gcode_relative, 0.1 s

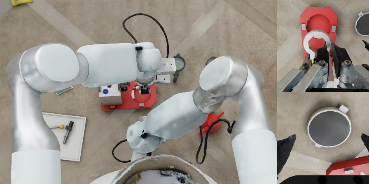R 301 -31 34, 17 -7 -98, 38 92 0, 95. L 439 -33 171, 0 0 -100, -100 3 0, 8. Camera 102 24 1435, 25 -3 -97, -11 -99 0

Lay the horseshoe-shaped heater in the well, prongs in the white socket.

T2 G91 G1 X2.9 Y-1.3 Z-10.9 A-0.1 B-0.3 C-0.1 S0.0
